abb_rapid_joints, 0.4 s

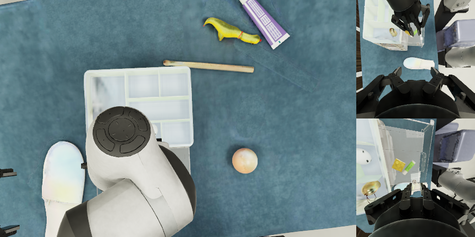R joints 14 0 29 -131 24 126 74, 325 136 225, -26 21 -94, -96 0 26, 25. L joints 1 -39 16 -153 -6 111 61, 323 298 310, 0 -26 -96, -100 1 0, 85. Camera 375 2 998, 9 -1 -100, -10 -99 0
T_ROB_R: MoveAbsJ [14.3,0.1,28.6,-130.9,24.1,125.8,74.4], vmax, fine, tool0;
T_ROB_R: g_MoveTo 25.3;
T_ROB_L: MoveAbsJ [1.3,-39.5,15.7,-152.8,-5.6,111.0,60.9], vmax, fine, tool0;
T_ROB_L: g_MoveTo 85.0;

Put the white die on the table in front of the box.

T_ROB_R: MoveAbsJ [13.8,1.6,28.7,-129.9,24.7,125.7,73.7], vmax, fine, tool0;
T_ROB_R: g_MoveTo 25.2;
